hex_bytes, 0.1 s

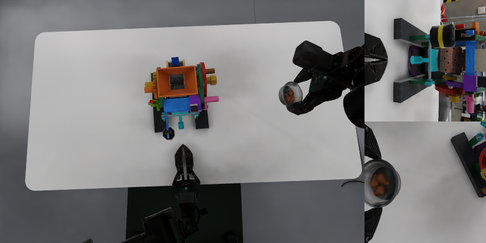R 318 710 199, -24 97 3, 36 6 93, 78. L -5 840 49, -8 29 95, 100 0 8, 0. Camera 867, -1 99 17, 100 1 0

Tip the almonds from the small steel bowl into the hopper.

8E47A77A481D87778C538800800800800800800FEC
